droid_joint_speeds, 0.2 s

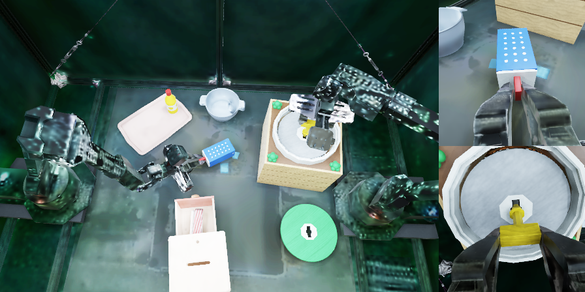R joints -37 -18 22 1 85 -115, 158 -252 224, 0 1 -100, 19 98 1, 42. L joints 3 26 50 -33 -59 8, 113 45 39, 48 -81 -34, -86 -51 0, 7. Camera -232 -27 927, 41 2 -91, 5 -100 1

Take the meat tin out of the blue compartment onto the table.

[-0.02, 0.01, -0.01, 0.00, 0.00, -0.04, 0.05, 0.00, 0.00, 0.00, 0.00, 0.00, 0.00, 1.00]
